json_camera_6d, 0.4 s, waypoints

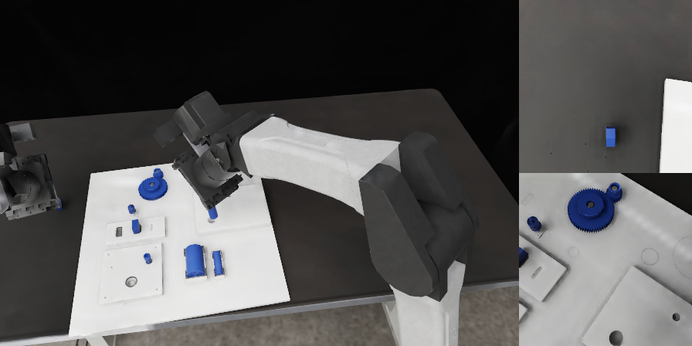R -90 55 759, -39 25 88, 71 -53 46, 13. L -413 66 794, -23 0 97, 94 -25 23, 34. Camera 707, -1 -68 -73
{"right": {"position": [-0.090, 0.055, 0.759], "rotation": [-0.584, -0.811, -0.030, 0.710, -0.528, 0.465], "gripper": 0.013}, "left": {"position": [-0.413, 0.066, 0.794], "rotation": [-0.243, -0.968, -0.059, 0.941, -0.250, 0.227], "gripper": 0.034}}

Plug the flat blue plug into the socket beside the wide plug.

{"right": {"position": [-0.235, 0.131, 0.700], "rotation": [-0.742, -0.653, -0.153, 0.445, -0.651, 0.615], "gripper": 0.000}, "left": {"position": [-0.413, 0.066, 0.794], "rotation": [-0.243, -0.968, -0.060, 0.941, -0.250, 0.227], "gripper": 0.034}}
